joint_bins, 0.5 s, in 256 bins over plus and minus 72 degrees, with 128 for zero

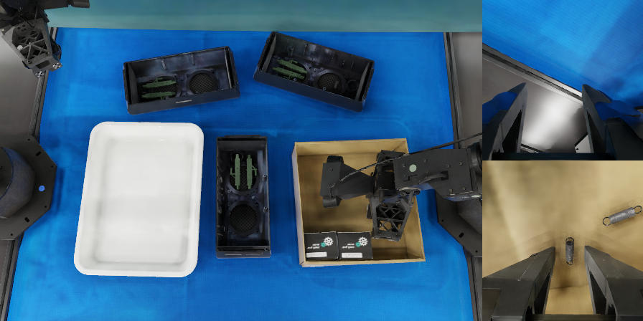R joints 2 -5 55 2 45 7, -8 -262 19, -1 -9 -100, 99 -12 0, 21. L joints 66 -16 40 0 67 35, 223 362 138, -1 0 -100, -85 -52 1, 40. Camera -169 -19 823, 29 3 -96, 4 -100 -2

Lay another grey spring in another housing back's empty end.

128 128 128 128 128 128 0 128 128 128 128 128 128 146
